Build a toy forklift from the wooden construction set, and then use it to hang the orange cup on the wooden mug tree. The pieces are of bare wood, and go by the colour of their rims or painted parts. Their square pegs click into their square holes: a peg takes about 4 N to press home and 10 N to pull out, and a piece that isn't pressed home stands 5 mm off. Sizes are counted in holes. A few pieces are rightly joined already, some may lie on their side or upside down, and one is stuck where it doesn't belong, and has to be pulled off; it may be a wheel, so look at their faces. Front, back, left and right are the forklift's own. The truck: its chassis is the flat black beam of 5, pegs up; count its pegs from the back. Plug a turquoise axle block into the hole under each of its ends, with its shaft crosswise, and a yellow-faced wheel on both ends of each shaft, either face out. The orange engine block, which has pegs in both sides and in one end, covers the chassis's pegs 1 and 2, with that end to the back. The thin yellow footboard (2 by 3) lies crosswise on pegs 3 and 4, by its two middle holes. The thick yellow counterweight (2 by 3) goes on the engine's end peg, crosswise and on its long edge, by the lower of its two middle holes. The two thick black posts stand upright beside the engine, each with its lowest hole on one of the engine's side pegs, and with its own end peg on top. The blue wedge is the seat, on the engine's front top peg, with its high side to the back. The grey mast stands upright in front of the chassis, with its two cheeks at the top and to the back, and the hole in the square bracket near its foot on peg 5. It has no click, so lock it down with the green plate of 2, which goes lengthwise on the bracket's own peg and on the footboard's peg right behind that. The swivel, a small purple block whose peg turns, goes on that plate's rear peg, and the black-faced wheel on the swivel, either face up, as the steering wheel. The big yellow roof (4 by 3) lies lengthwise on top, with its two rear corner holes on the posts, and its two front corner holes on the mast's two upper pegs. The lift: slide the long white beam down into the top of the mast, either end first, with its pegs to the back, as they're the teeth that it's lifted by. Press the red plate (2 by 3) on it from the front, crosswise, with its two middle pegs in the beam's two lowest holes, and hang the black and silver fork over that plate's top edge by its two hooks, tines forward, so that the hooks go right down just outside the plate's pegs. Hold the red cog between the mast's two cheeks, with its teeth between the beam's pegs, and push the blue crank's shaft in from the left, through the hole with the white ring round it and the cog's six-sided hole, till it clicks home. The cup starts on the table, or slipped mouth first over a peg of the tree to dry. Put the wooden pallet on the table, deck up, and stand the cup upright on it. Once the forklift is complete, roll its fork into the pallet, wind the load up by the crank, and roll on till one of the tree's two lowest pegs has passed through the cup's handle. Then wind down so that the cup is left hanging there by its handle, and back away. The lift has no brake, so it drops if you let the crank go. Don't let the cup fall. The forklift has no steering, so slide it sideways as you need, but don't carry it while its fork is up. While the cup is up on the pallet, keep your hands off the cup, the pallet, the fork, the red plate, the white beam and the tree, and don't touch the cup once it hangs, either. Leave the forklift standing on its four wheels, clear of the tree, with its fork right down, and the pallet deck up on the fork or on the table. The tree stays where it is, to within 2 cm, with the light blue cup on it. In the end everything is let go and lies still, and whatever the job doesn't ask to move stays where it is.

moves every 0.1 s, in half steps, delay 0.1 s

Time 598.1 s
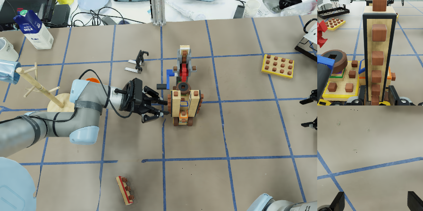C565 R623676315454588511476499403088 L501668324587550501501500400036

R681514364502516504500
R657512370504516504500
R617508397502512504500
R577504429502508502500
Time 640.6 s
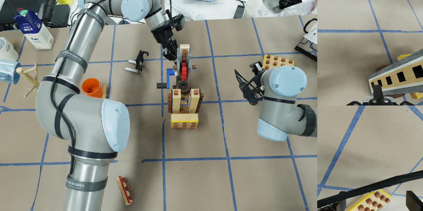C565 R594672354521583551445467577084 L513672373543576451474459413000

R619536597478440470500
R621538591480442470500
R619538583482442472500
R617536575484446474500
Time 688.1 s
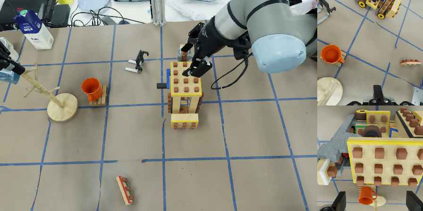C565 R513627342449586506498505400085 L400606324541590488537472411000

L263538400527522568500
L315528416519518554500
L327520412513516554500
L367514425508512542500
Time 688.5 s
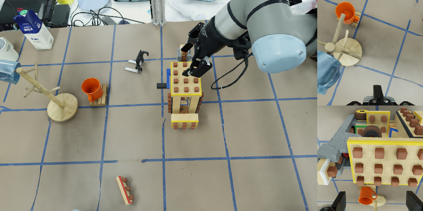C565 R513627342449586506498505400085 L373610314516599498533492406000

L407508445504508530500
L444504465502504518500
L472504480500502510500
L488502490
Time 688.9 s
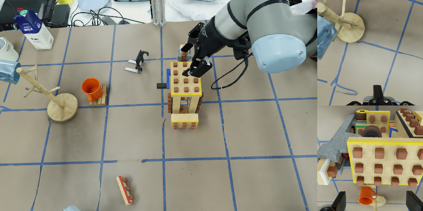C565 R513627342449586506498505400085 L360612307501600500530499405000

L494502494
L498502496
hold
hold
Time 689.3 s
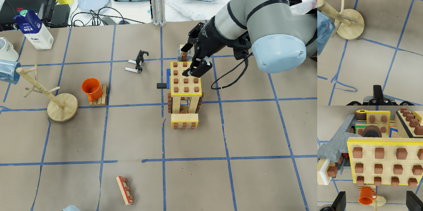C565 R513627342449586506498505400085 L359612306500600500530500405000

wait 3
R498500498498502500500
R488500494492506498500
R476498490482514494500
R460498482472522488500
R448498477464532482500
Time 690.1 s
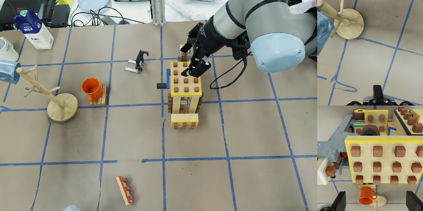C565 R512626341450586504495502400085 L359612306500600500530500405000

R436496469458538478500
R430496465456544472500
R428494459458546470500
R430492459460546468500
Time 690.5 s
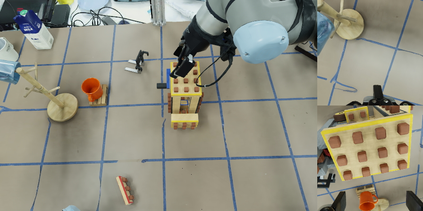C565 R505626338457590497480487403085 L359612306500600500530500405000

R436492459466542470500
R444492463472536472500
R458494470480528478500
R472496480488518486500
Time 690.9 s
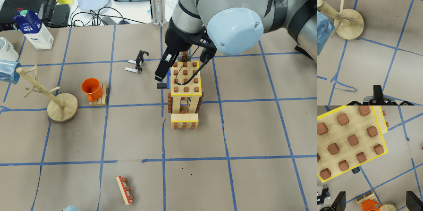C565 R497625333468594489461477411085 L359612306500600500530500405000

R484498488492510492500
R492500494496506496500
R496502496
hold
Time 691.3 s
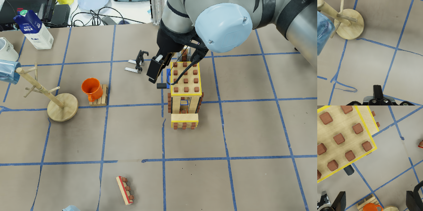C565 R494624332471595487455475414085 L359612306500600500530500405000

hold
hold
R496506496498500498500
R482520486490504496500
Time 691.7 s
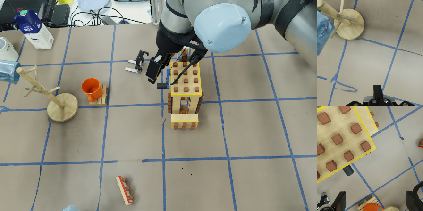C565 R494625331472595487454475415085 L359612306500600500530500405000

R460542470480510490500
R433568449468516484500
R409594423458522474500
R389618397450528465500
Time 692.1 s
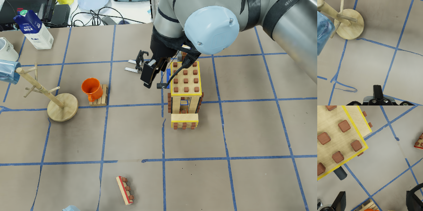C565 R490629328474595481450470419085 L359612306500600500530500405000

R375636371444530453500
R370650347441534443500
R370656329443534433500
R405620363457526446500
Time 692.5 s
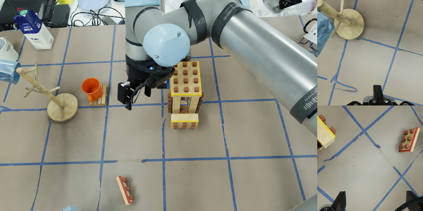C565 R475645314487592462435463434085 L359612306500600500530500405000

R411620355461524440500
R420616349467522436500
R424620337469522430500
R430618333473520428500
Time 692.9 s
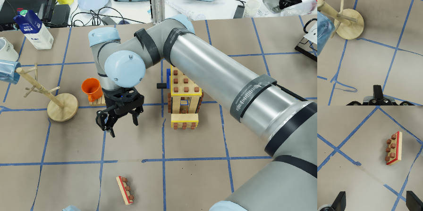C565 R463660296505584446420472448085 L359612306500600500530500405000

R442606343479516430500
R457588366485512440500
R471566398492508454500
R483542434496506470500
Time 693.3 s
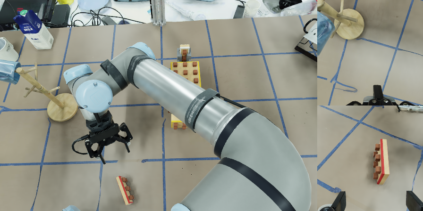C565 R456673277524574437411491456085 L359612306500600500530500405000

R490524462498504482500
R496512482498502492500
R498506492
hold
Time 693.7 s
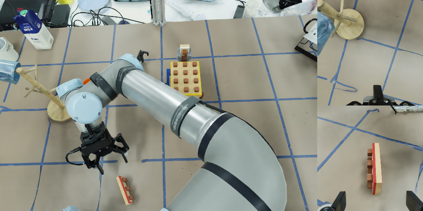C565 R454677271530571436409500458085 L359612306500600500530500405000

hold
hold
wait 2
R502504496500500500461
R506510490500500500461
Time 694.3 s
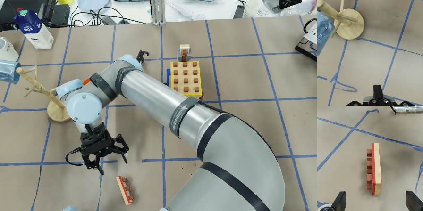C565 R454677270530570435409500458085 L359612306500600500530500405000

R508514486500500500461
R510516482
R510514480502500502469
R510514482502500502484
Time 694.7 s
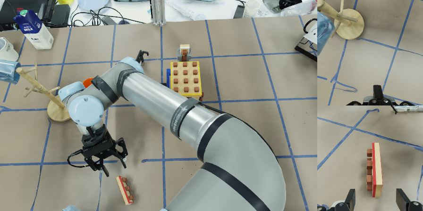C565 R455679269530570435409500458054 L359612306500600500530500405000

R508510484
R508510486
R506510486
R506508488
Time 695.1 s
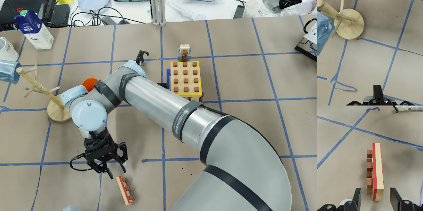C565 R456681267529571436409499458045 L359612306500600500530500405000

R506508488
R506508490
R504506490
R504506492
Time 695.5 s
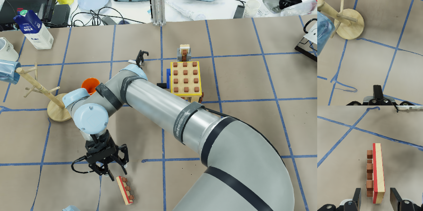C565 R457683265529571436409499458045 L359612306500600500530500405000

R504504492
R504504494
R504504494
R502504494
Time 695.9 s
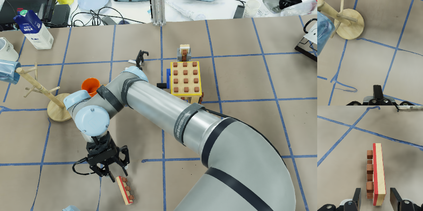C565 R457684264529571436409499458045 L359612306500600500530500405000

R502502494
R502502494
R502502494
R502502494
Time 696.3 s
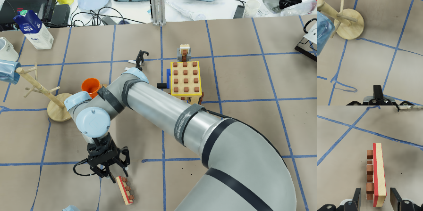C565 R458685264529571436409499458045 L359612306500600500530500405000

R502502494
R502502494
R504502494
R502502496
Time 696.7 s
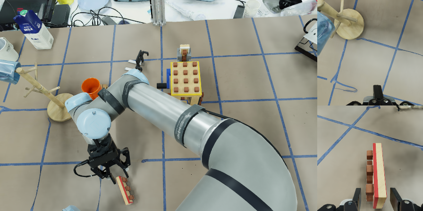C565 R458685263529571436409499458045 L359612306500600500530500405000

hold
hold
hold
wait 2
R500498500500500500460
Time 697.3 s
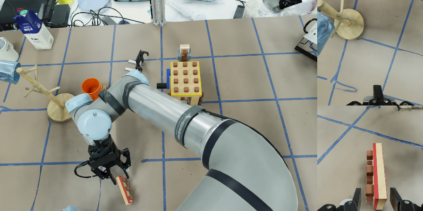C565 R458686263529571436409499458045 L359612306500600500530500405000

R500498500500500500460
R502498500500500500460
hold
R502500500500500500464
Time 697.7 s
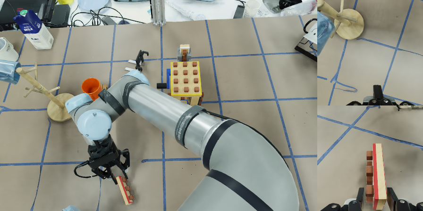C565 R458685263529571436409499458032 L359612306500600500530500405000

R500500500500500500473
R500502500500500500473
R500502500500500500473
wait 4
R500466500
R498434500
R498434500
